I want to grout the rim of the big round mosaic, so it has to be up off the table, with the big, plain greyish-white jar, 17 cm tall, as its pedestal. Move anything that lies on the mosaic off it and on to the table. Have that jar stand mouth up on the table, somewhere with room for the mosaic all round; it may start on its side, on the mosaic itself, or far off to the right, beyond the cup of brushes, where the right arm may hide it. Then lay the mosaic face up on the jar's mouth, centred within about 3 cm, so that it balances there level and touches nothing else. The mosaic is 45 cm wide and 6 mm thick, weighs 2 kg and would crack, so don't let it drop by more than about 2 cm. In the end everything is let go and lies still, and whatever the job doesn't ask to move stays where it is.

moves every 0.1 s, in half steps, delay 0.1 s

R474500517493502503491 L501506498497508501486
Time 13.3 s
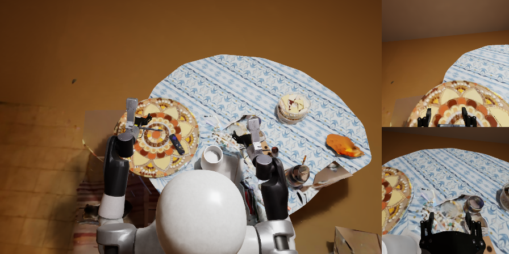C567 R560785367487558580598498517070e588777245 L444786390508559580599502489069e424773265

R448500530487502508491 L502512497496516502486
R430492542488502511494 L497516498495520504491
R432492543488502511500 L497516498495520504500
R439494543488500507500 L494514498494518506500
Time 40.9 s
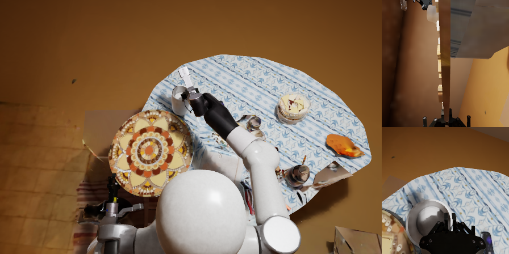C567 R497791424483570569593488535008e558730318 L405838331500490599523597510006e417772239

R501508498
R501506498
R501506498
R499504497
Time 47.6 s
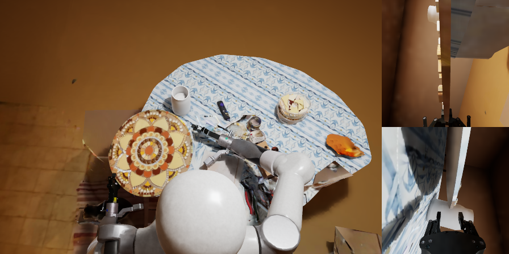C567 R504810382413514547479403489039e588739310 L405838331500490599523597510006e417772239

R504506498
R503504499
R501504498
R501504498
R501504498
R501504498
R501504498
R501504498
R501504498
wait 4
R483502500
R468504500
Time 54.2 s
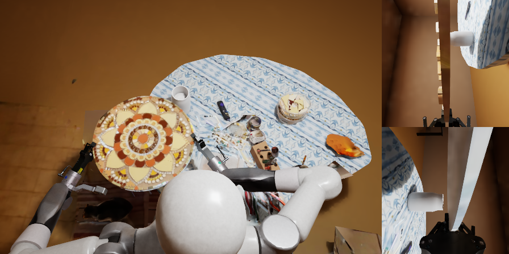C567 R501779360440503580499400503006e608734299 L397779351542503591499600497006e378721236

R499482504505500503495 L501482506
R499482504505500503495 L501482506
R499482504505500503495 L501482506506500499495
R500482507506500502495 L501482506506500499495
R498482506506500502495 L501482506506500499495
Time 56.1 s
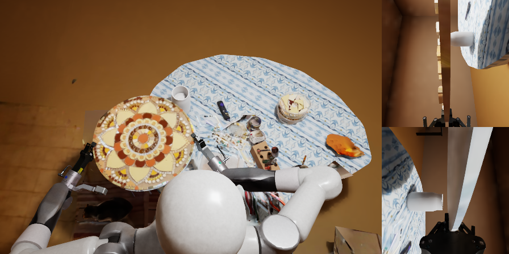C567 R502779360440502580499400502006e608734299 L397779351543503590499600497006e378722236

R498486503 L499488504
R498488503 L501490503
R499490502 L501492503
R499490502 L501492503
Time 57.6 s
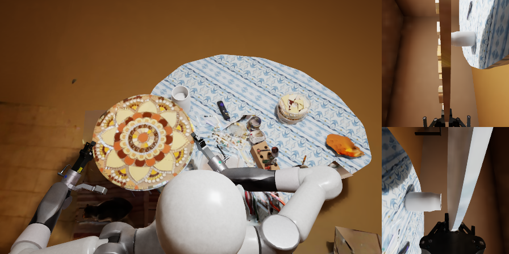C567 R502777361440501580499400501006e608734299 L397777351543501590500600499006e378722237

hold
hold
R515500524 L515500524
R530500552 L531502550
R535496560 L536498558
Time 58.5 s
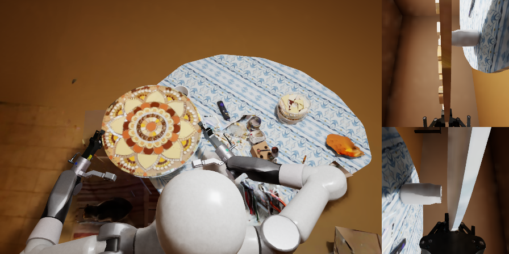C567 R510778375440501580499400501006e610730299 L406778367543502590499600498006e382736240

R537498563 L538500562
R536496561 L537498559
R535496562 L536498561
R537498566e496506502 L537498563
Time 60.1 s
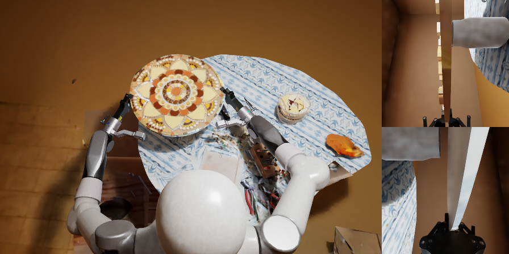C567 R537779421439501579499400500006e598733307 L433780412543501590500600499006e406758277

R514522519 L513522516
R517526518 L516524516
R513518516 L513516513
R509516511 L509514508
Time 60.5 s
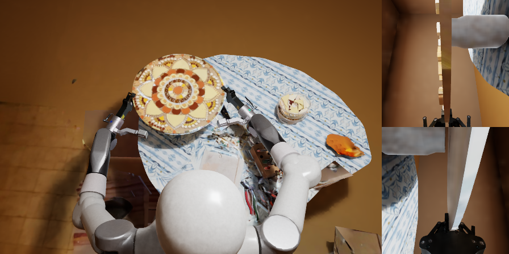C567 R539783424439501579499400500006e593736308 L435784415543501590500600499006e409758281

R508514506 L507514504
R508514503 L508514503
R509512504 L509512501
R507514504 L507514500
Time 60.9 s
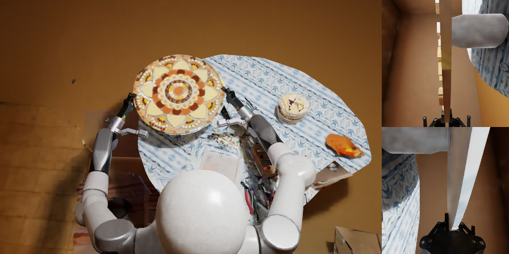C567 R539786425439500579499400500006e590739309 L435786416542501591500600499006e411758283

R508516503 L506518499
R507516500 L507518497
R507516500 L507518497
R507516500 L507518497
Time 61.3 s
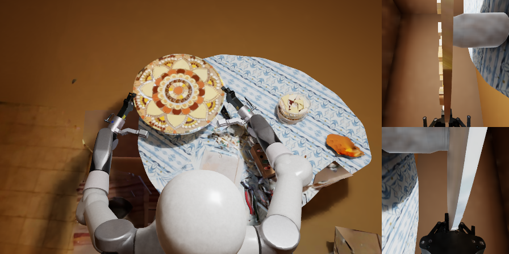C567 R539786425439499579500400499006e588740309 L435786417542499591500600501006e412758284

R507516500 L507518497
R508516498 L508518496
R508516498 L508518496
R508516498 L508516496
R508516498 L508516496
R508516498 L508516496
R508516498 L507516497
R508516498 L507516497
R508516498 L507516497
R508514498 L508514496
R507514497 L506514494
R506514499 L505514496
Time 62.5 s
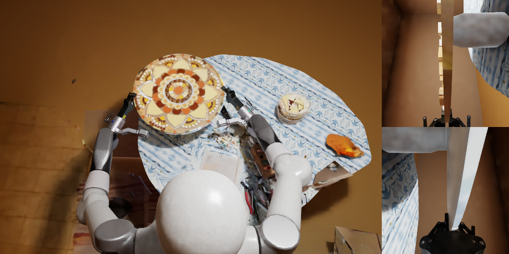C567 R539786426439499579501400499006e587740309 L435786417542499591500600501006e412758284

R507514500 L505514496
R507514500 L505514496
R506514499 L507514497
R506514499 L507514497
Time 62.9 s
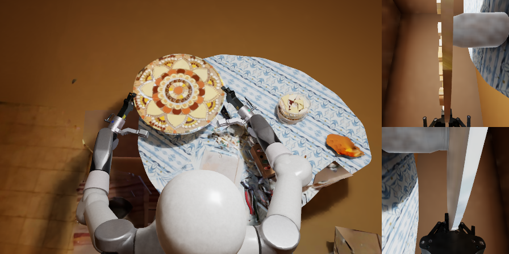C567 R539786426439499579501400499006e587740309 L435786417542499591500600501006e412758284

R506514499497502498540 L505514496497500501540
R507514497497502498540 L506514494497500501540
R507514497496500499540 L505512496499500502540
R510512500497500498529 L501510498499500502529
R507514500497502498516 L498510499497500501516
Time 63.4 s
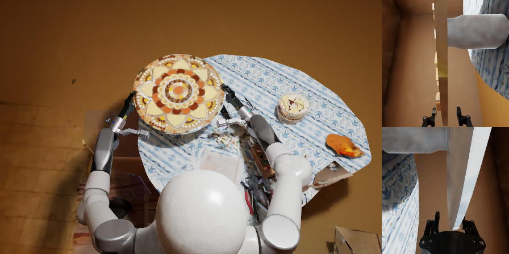C567 R539786426439499579501400499050e588740309 L436787417542499591501600501050e412758284

R506514499498502499507 L498508499497500501507
R506514499 L498506499
R507514497 L498506499
R505514496 L498506499
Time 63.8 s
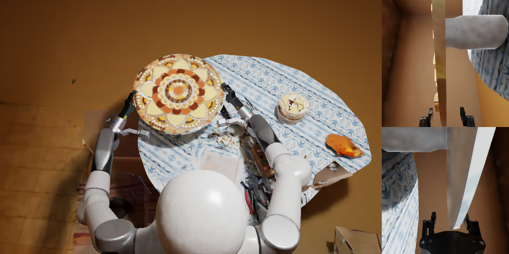C567 R539786426440498580501400499061e587741309 L436787417543500590501600500061e412758284

R507512497 L498506499
R533508498 L472502491
R558504496 L447498486
R573488492 L434484480
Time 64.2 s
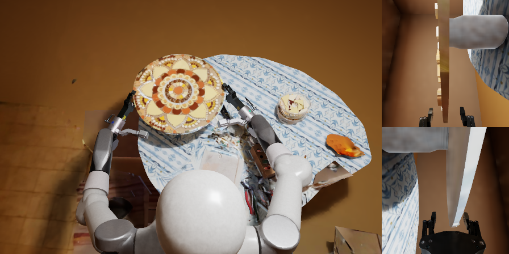C567 R541786425439498579502400499061e589740308 L433786416543500590501600500061e411758283

R569476487 L439472476
R563456482 L451454469
R556446478 L457442466
R536466486 L476466479
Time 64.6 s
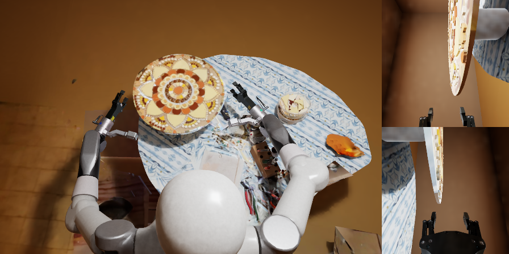C567 R553778422439498580501400499061e599734306 L423778411543500590501600500061e404755277

R521494495 L490496491
R505514496 L499510497
R507516497 L498508499
R507516497 L498508499
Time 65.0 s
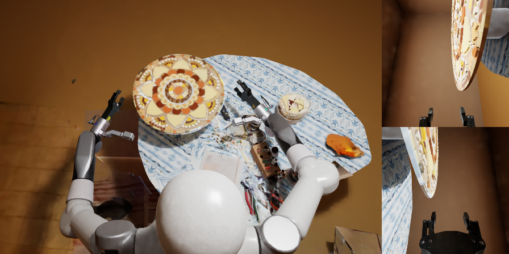C567 R555773421440498580501400498061e605730303 L421774409543500590501600500061e400754274

R507516497 L498508499
R506510499 L498508499
R506510499 L498508499
R506510499 L498506499
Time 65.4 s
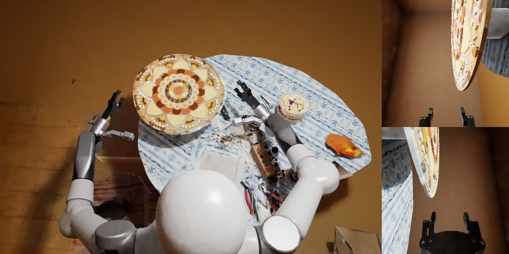C567 R555774421440498580501400499061e605730303 L421775409543500590501600500061e400754274

R506510499 L498504499
R506510499
R506508499
R503504499
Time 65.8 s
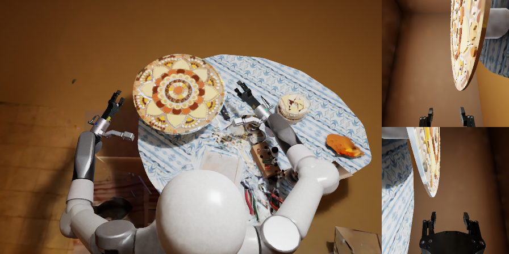C567 R556775421440499580500400499061e605730303 L421775409542500591500600499061e400754274

hold
hold
hold
hold
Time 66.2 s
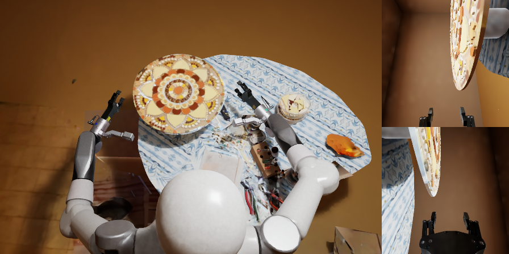C567 R556775421440499580500400500061e605730303 L420775409542500591500600499061e400754274

hold
hold
hold
hold
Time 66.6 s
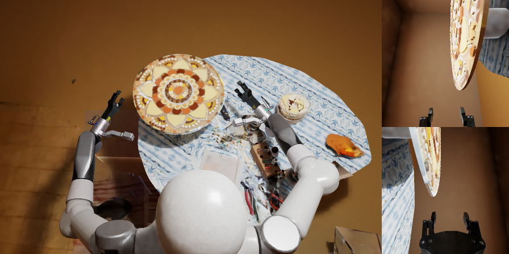C567 R556775421440500580500400500061e605730303 L420775409542501591500600499061e400754274

hold
hold
hold
hold
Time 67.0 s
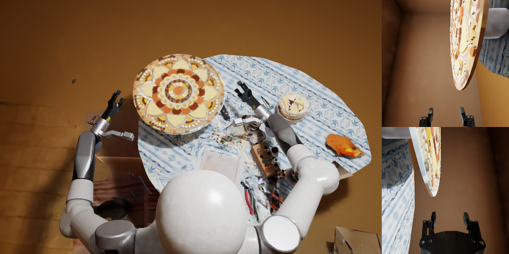C567 R556775421440500580500400500061e605730303 L420775409542501591500600499061e400754274

done
